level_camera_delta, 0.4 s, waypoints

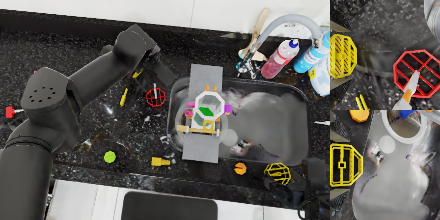R 381 855 52, -6 87 48, 99 0 13, 83. L -106 858 438, -20 96 19, -68 0 -73, 84. Camera 884, 0 95 31, 100 0 0

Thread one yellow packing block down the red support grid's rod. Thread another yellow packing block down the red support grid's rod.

R499499502502499500501 L500502498499498499501
